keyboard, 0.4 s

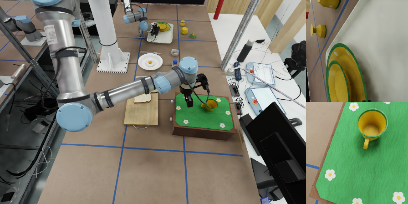R 197 744 532, 17 98 11, 19 8 -98, 87. L 45 971 1624, 43 58 69, -31 82 -49, 4. Camera 1003, 0 82 57, 100 0 0

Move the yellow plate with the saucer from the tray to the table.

L> d1 r17 s1 x4
